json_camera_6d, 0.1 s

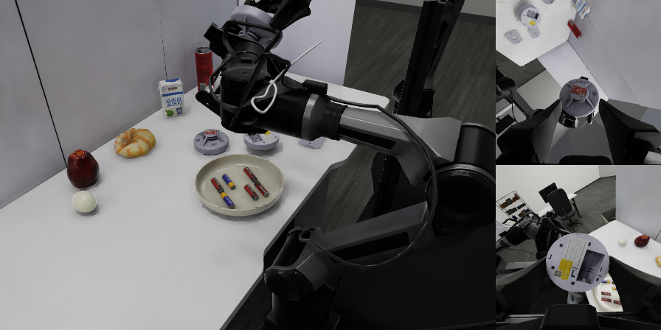R 17 -243 732, -59 74 -31, -59 -14 80, 97. L 1 -195 681, 3 -54 84, -79 -53 -31, 61. Camera 651, -1 -80 -60
{"right": {"position": [0.017, -0.243, 0.732], "rotation": [-0.549, -0.653, -0.522, -0.590, -0.139, 0.795], "gripper": 0.097}, "left": {"position": [0.001, -0.195, 0.681], "rotation": [-0.609, 0.660, 0.441, -0.793, -0.526, -0.308], "gripper": 0.061}}

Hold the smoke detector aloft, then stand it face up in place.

{"right": {"position": [0.016, -0.246, 0.730], "rotation": [-0.544, -0.661, -0.517, -0.591, -0.135, 0.795], "gripper": 0.078}, "left": {"position": [0.000, -0.194, 0.683], "rotation": [-0.602, 0.665, 0.442, -0.798, -0.522, -0.302], "gripper": 0.061}}
